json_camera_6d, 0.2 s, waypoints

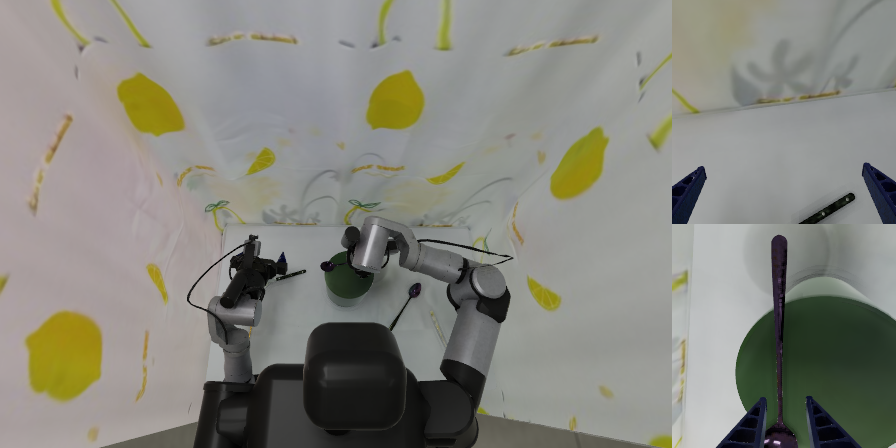R 59 113 1091, -2 22 98, 23 95 -21, 27. L -221 88 1132, 12 -50 86, 99 12 -7, 103. Camera 1299, 1 -41 -91
{"right": {"position": [0.059, 0.113, 1.091], "rotation": [0.972, -0.222, 0.071, 0.232, 0.950, -0.207], "gripper": 0.027}, "left": {"position": [-0.221, 0.088, 1.132], "rotation": [0.073, -0.858, -0.508, 0.990, 0.125, -0.068], "gripper": 0.103}}

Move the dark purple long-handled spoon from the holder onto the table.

{"right": {"position": [0.048, 0.110, 1.091], "rotation": [0.974, -0.212, 0.076, 0.224, 0.947, -0.231], "gripper": 0.027}, "left": {"position": [-0.221, 0.088, 1.132], "rotation": [0.073, -0.858, -0.508, 0.990, 0.125, -0.068], "gripper": 0.103}}
